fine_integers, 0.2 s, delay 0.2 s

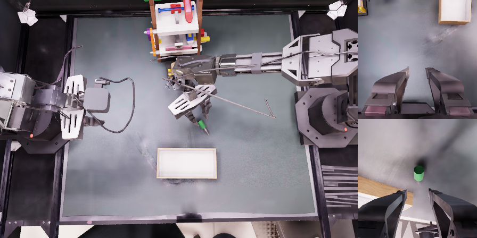R -6 -45 56, -43 -27 -86, 55 -84 -1, 30. L -16 236 188, -1 -35 -94, -100 1 1, 25. Camera -160 30 802, 21 0 -98, -2 -100 0
-565,-4517,5615,27812,8392,-7623,3043,-1613,23608,18840,20159,-20337,3566,2542

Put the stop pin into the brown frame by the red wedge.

-653,-4941,2908,27622,8500,-7644,2931,-1614,23608,18840,20173,-20321,3589,2655
